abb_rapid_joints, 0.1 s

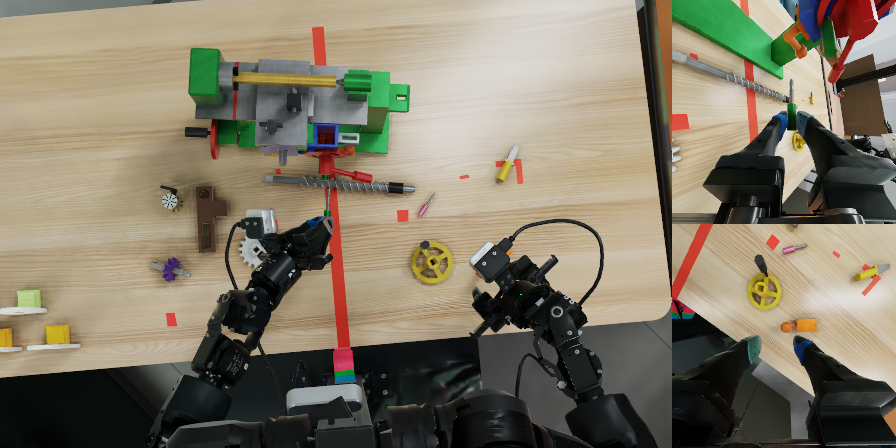R joints -34 53 3 105 39 26 -42, 178 -235 98, 29 27 -92, 61 -79 -4, 39. L joints 2 -21 32 84 -69 -3 17, 293 7 105, 63 -64 -44, -12 -64 76, 11. Camera 175 0 1470, 8 -1 -100, -9 -100 0
T_ROB_R: MoveAbsJ [-33.6,53.3,2.7,105.2,38.7,25.5,-41.7], vmax, fine, tool0;
T_ROB_R: g_MoveTo 39.0;
T_ROB_L: MoveAbsJ [2.3,-21.2,32.0,84.1,-69.1,-3.2,16.7], vmax, fine, tool0;
T_ROB_L: g_MoveTo 11.2;

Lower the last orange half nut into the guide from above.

T_ROB_R: MoveAbsJ [-33.7,56.1,1.4,104.1,38.7,24.5,-39.6], vmax, fine, tool0;
T_ROB_R: g_MoveTo 40.3;
T_ROB_L: g_MoveTo 0.0;
